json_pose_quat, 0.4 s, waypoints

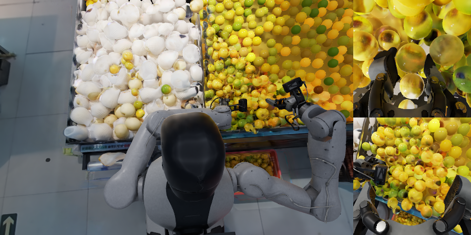R 356 -451 322, 77 29 -57, 37 -93 2, 121. L 409 -272 74, 53 -31 -79, -84 -6 -54, 41. Camera 22 31 1172, 29 -2 -96, -9 -100 -1
{"right": {"position": [0.356, -0.451, 0.322], "rotation": [0.077, -0.869, -0.170, -0.459], "gripper": 0.121}, "left": {"position": [0.409, -0.272, 0.074], "rotation": [0.090, -0.658, 0.680, -0.312], "gripper": 0.041}}

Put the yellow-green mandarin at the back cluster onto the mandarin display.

{"left": {"position": [0.408, -0.273, 0.074], "gripper": 0.055}}
